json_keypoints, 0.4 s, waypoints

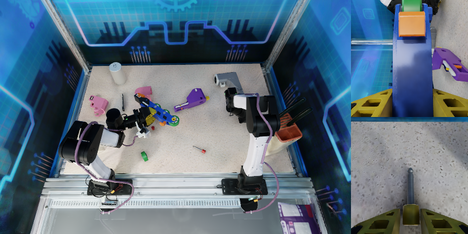R 366 -406 16, 9 -75 -66, -100 -9 -3, 18. L 300 103 160, 36 -93 -3, -4 2 -100, 33. Camera -164 -8 951, 49 1 -87, 0 -100 -2
{"right": {"points": [355.5, -317.0, 95.2, 384.8, -404.7, 16.3, 346.7, -408.2, 15.3]}, "left": {"points": [257.1, 214.7, 164.0, 299.0, 103.1, 134.1, 301.3, 102.3, 186.6]}}

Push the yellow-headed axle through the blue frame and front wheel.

{"right": {"points": [356.0, -315.8, 118.3, 376.9, -403.7, 38.6, 355.6, -405.7, 38.0]}, "left": {"points": [257.3, 214.8, 164.1, 299.2, 103.1, 140.8, 301.0, 102.4, 179.7]}}
